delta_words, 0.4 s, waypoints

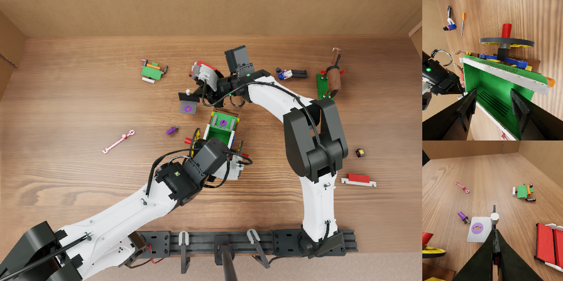R -50 694 397, -84 54 9, 14 5 99, 4. L 2 674 198, 25 77 58, -14 62 -77, 56. Camera 791, 0 95 32, 100 0 0

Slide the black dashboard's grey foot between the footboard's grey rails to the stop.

R right 66 up 54 near 11 tipaway 4 cw 3 tipleft 1 close 4 L left 5 down 14 near 3 tipnear 2 tipleft 2 close 1
